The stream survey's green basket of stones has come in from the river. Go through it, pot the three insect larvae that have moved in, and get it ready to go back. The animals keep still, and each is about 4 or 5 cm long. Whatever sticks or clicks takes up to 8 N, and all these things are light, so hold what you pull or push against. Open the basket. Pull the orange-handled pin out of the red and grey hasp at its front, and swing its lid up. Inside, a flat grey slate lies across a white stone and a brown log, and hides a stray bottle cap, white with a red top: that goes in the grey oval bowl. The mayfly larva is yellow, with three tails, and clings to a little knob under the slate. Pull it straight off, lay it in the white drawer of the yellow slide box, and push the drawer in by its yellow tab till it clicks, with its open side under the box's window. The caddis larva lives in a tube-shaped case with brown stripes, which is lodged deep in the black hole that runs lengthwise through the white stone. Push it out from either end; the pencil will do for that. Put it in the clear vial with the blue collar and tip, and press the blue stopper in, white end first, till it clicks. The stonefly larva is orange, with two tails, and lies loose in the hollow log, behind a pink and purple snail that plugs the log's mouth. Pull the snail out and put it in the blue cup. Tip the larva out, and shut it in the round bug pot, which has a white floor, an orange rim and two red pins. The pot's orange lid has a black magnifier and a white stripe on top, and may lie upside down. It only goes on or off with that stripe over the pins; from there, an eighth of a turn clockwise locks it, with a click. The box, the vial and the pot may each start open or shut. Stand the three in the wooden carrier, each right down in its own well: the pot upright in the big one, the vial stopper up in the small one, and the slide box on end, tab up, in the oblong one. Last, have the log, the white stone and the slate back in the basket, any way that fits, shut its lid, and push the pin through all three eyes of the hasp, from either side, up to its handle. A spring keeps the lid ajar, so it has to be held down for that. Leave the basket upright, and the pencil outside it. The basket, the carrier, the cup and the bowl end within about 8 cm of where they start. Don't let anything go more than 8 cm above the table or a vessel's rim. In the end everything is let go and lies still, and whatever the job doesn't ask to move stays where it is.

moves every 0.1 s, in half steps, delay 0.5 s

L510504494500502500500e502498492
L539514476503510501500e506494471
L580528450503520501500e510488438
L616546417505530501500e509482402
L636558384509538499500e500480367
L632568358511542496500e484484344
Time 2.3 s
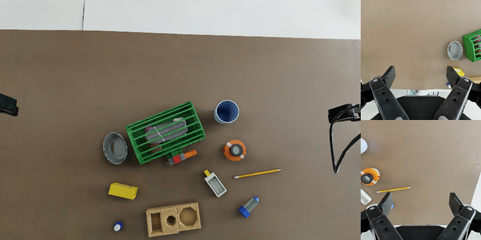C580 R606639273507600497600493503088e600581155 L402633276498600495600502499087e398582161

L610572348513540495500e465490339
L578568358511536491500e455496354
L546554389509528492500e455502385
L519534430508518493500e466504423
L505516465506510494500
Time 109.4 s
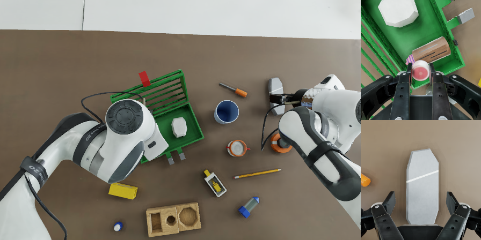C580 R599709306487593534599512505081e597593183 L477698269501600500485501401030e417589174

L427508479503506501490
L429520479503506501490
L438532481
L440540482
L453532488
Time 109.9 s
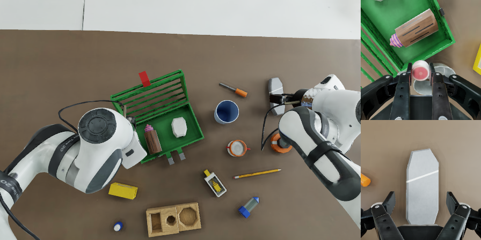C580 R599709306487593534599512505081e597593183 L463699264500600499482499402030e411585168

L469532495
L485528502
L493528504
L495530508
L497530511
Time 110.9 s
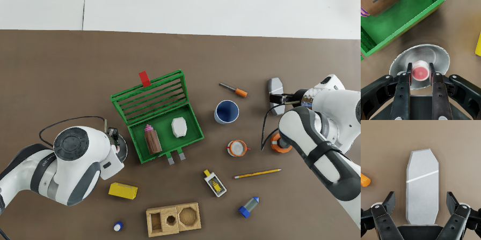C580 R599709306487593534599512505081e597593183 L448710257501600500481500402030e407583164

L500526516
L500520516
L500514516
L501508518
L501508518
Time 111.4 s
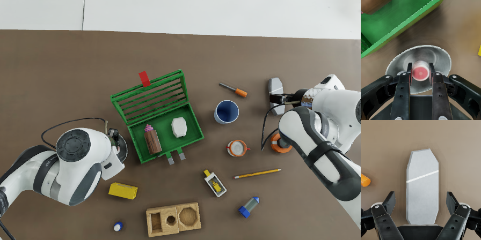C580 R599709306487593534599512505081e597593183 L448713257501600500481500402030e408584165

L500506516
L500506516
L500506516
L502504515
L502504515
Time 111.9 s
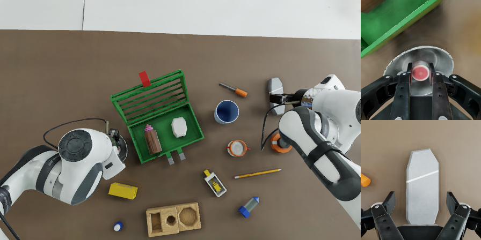C580 R599709306487593534599512505081e597593183 L448715257500600500480500402030e408584166

L502504515
L502504515
L504502514
L504502514
L504502511
L503500510
L502500508
L502500508
L502500508
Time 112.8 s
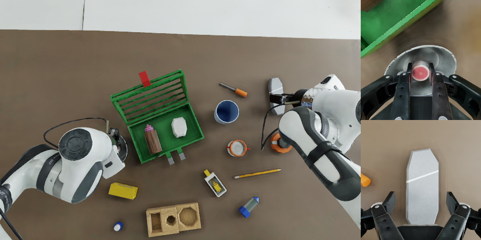C580 R599709306487593534599512505081e597593183 L448716258500600500480500402030e409584167

L502500508
L502500508
L501500506
hold
hold
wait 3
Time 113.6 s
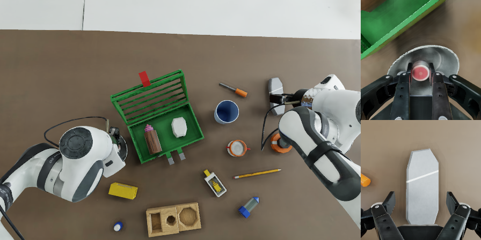C580 R599709306487593534599512505081e597593183 L448716259500600501480501402030e409585168

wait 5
L501500497498502501514
L501500497500502500514
L502500499500502500514
L502500499500500500510
hold
hold
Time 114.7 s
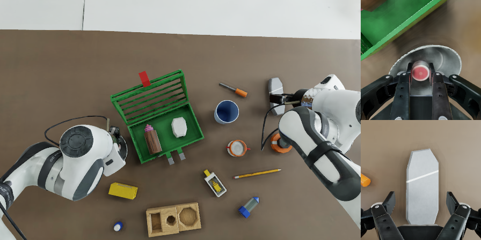C580 R599709306487593534599512505081e597593183 L448716259500600500479500402030e409585168

hold
hold
hold
hold
hold
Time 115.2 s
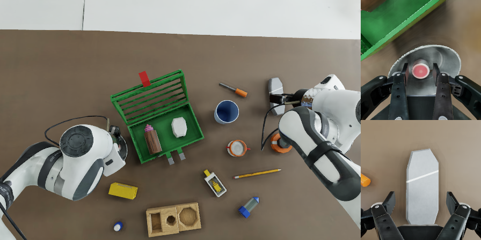C580 R599709306487593534599512505081e597593183 L448716259500600500479500402044e409585168

L502470499
L502440499
L517416490501494497500
L532400479504490495500
L553414459508482493500
L568434446508478490500
L577456438508476490500
L553476445505480492500
L552484446507480491505
L554484449508476490505
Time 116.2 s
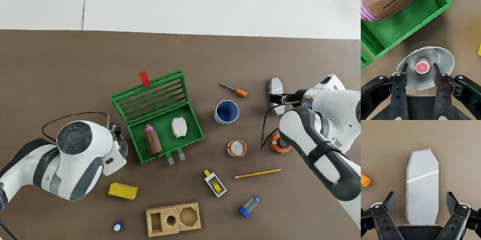C580 R599709306487593534599512505081e597593183 L451707260501600500480500402044e408584165

L566482447510474489505
L551482453511480491500
L555484451510480489500
L557486452510478489500
L566488447511474487500
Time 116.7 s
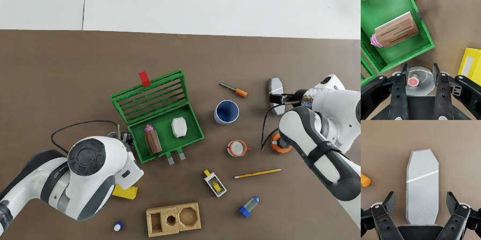C580 R599709306487593534599512505081e597593183 L465700252505600502492503400046e407582158

L551490456510478489500
L553490452510478489500
L556490453509478488500
L565490449509476488500
L549490457508480490500
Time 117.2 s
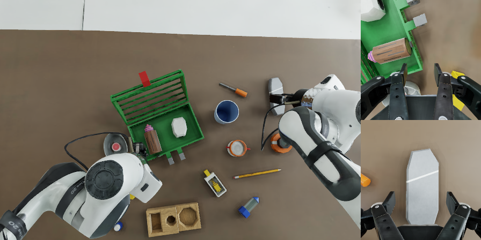C580 R599709306487593534599512505081e597593183 L478698245509599506505506400048e408581155

L551492456507480489506
L554494458509478488506
L564494455511476487506
L551496460510480489500
L554500461508482490500
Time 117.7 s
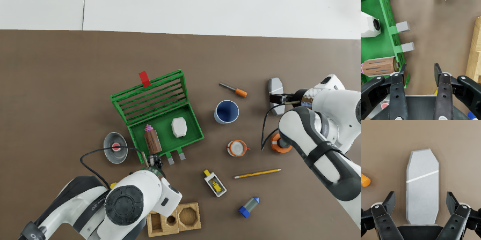C580 R599709306487593534599512505081e597593183 L492698237514598510518508402048e409581153

L557502463510480489500
L566502463510478489500
L554506470509482492500
L560506469508482490500
L569504471507482489500
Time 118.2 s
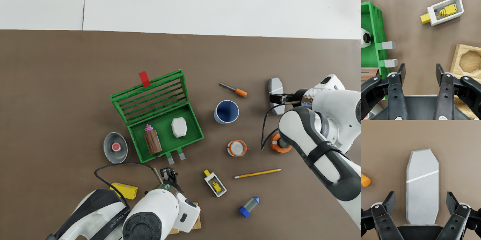C580 R599709306487593534599512505081e597593183 L504696228520597513531507405054e411581152

L581502468508480486500
L568502473507484489500
L574504472506484487500
L578506470505482485500
L586506465507480484500
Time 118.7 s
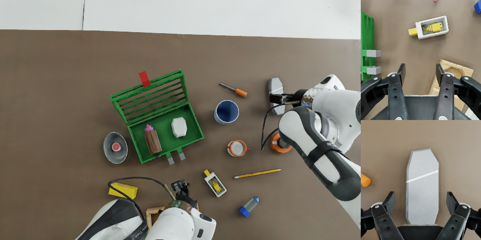C580 R599709306487593534599512505081e597593183 L515696221523596518543507410054e413582151

L568506473504486488500
L573510470503486486500
L578512470503486486500
L588514464504484484500
L572512469503488486500
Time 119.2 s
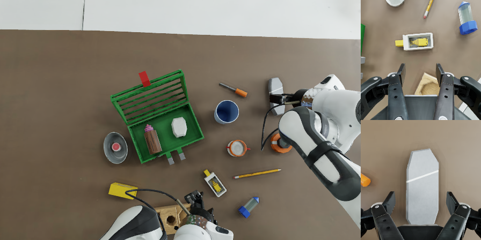C580 R599709306487593534599512505081e597593183 L527696214526594523554506416054e417583153

L577516468503492489500
L574516472504494491500
L575516474504496491500
L571516474503496493500
L553512483501498495500
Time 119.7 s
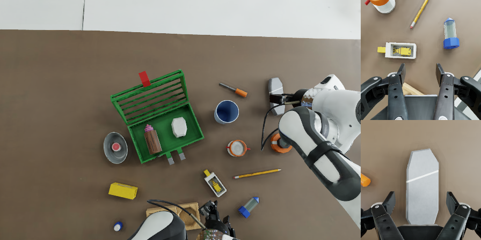C580 R599709306487593534599512505081e597593183 L540698207529592527563503422054e423585156

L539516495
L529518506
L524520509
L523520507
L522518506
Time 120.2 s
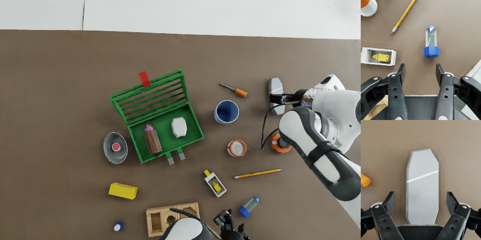C580 R599709306487593534599512505081e597593183 L551701200532590528566500425054e430589159

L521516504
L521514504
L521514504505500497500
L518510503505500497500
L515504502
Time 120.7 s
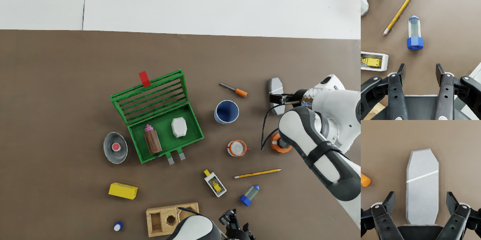C580 R599709306487593534599512505081e597593183 L556705200532591528566499425054e435592161

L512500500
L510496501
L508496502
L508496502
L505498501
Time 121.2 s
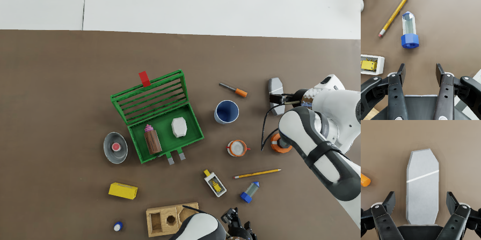C580 R599709306487593534599512505081e597593183 L558708200532591528567500425054e438593162

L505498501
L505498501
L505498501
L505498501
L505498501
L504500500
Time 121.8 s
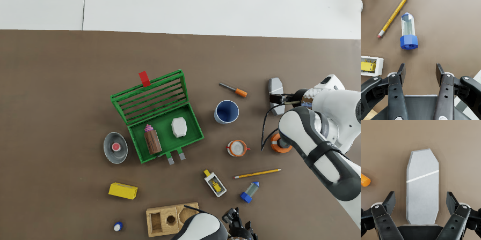C580 R599709306487593534599512505081e597593183 L558708200532590529567500425054e438594162

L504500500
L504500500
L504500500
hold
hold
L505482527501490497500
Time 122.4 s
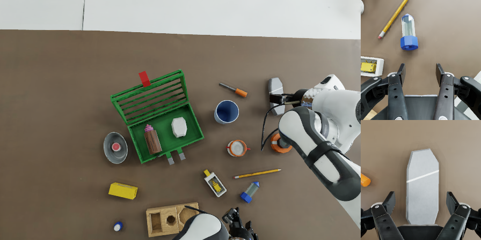C580 R599709306487593534599512505081e597593183 L558708201532590530567501426054e438594162

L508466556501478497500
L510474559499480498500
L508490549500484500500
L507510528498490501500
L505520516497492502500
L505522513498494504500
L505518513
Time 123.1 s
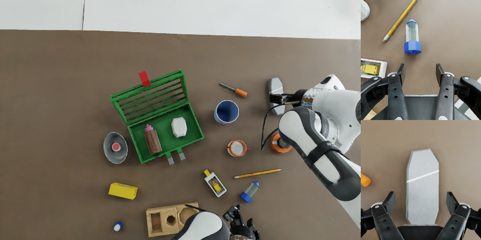C580 R599709306487593534599512505081e597593183 L559705205532589532570500429054e438594163

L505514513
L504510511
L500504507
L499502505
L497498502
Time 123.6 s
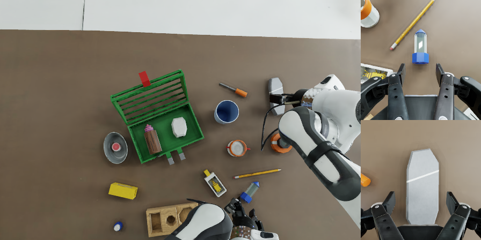C580 R599709306487593534599512505081e597593183 L561706210531589533574499433054e440596164

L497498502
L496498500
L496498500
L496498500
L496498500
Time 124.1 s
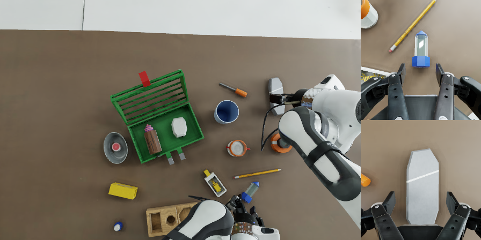C580 R599709306487593534599512505081e597593183 L562708212530589533575499434054e442598166

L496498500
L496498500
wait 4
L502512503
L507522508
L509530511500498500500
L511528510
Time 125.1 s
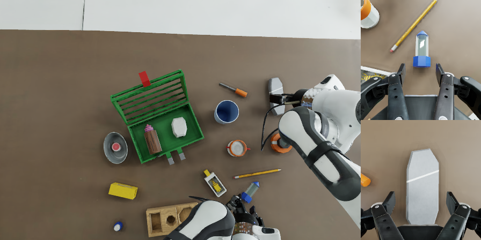C580 R599709306487593534599512505081e597593183 L562708212529589534575500434054e442598166

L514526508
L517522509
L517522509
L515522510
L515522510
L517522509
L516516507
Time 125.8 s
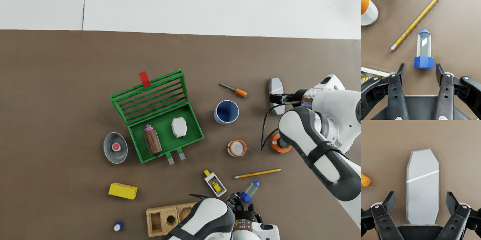C580 R599709306487593534599512505081e597593183 L562712213528590534576501435054e444599166

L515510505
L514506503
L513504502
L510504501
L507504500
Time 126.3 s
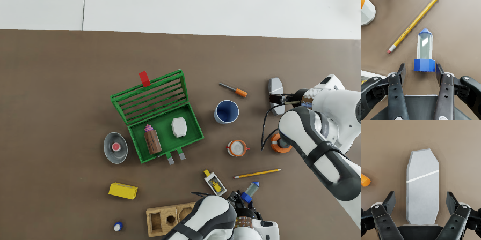C580 R599709306487593534599512505081e597593183 L562715215527590534576502435054e446601167

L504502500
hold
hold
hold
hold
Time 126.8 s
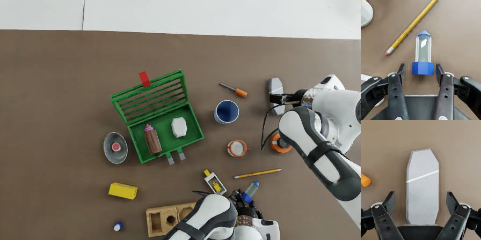C580 R599709306487593534599512505081e597593183 L564716215528590534576501435054e447602168

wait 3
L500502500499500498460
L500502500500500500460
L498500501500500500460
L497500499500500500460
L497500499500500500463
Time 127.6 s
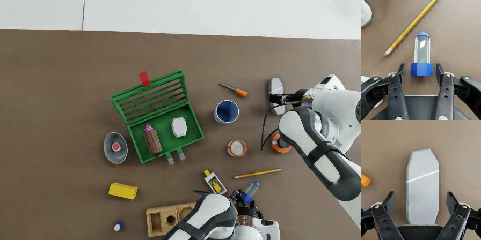C580 R599709306487593534599512505081e597593182 L564716215529589534576500435054e447602168

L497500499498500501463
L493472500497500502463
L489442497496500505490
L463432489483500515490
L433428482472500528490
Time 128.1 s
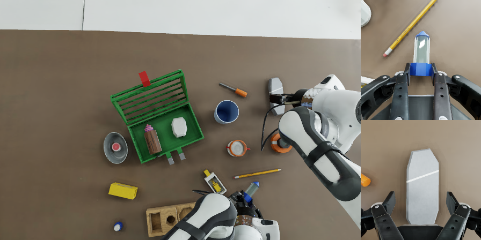C580 R599709306487593534599512505081e597593182 L564716215529589534576500435037e447602168

L409434477465502535490
L400442473460504538490
L402450468457506537490
L405456461457506537490
L407458458456508536490
L411456456454508537490
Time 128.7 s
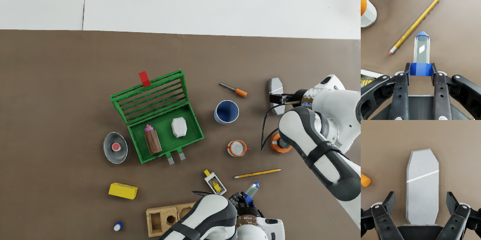C580 R599709306487593534599512505081e597593182 L562710214523593528577501436037e444600168

L411454453453506535490
L416452452451506534490
L420454452450506532490
L423456453448506531490
L427460453446506530490
